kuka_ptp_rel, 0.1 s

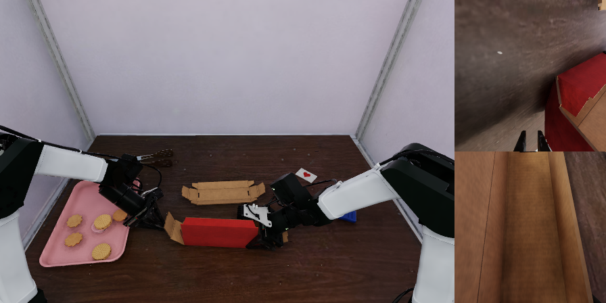R joints 42 108 48 6 -31 -35, 246 -67 13, 4 71 -70, 100 -5 0, 62. L joints -19 108 59 -37 45 -22, 266 185 34, -19 -68 -71, 9 -73 67, 11. Camera -161 -2 665, 77 0 -64, 0 -100 0

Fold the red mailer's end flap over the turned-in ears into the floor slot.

R: PTP_REL {A1 0.03, A2 0.09, A3 0.01, A4 0.09, A5 0.02, A6 0.02}
R: GRIP(59.3)
L: PTP_REL {A1 0.04, A2 -0.08, A3 -0.12, A4 0.31, A5 0.13, A6 -0.17}
L: GRIP(11.9)
